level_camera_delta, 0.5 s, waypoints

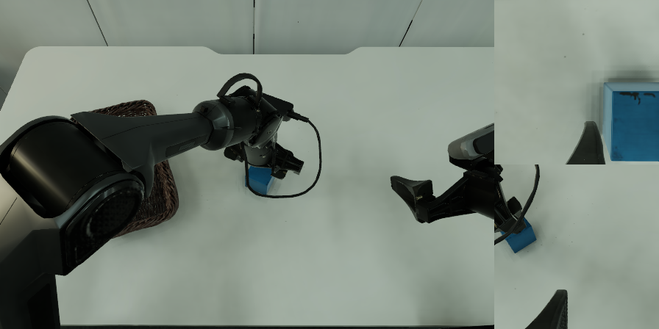R 259 433 233, -33 66 68, 90 1 43, 99. L 26 590 336, 9 97 23, 91 1 -42, 67. Camera 672, 0 87 49, 100 0 0

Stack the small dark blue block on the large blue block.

R500500500500500500501 L355477482499451500493
